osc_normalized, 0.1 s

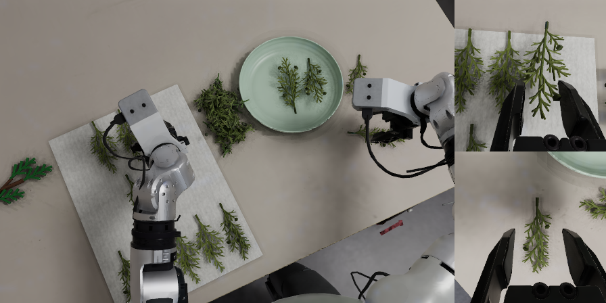R 287 -304 50, 18 34 -92, 87 -49 -1, 46. L 427 64 47, 70 4 -71, 7 -100 1, 31. Camera 89 54 926, 27 -11 -96, -36 -93 0

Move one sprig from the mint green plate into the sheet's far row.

[0.000, 0.000, 0.000, 0.000, 0.000, 0.000, -0.14, 0.000, 0.000, 0.000, 0.000, 0.000, 0.000, 1.00]
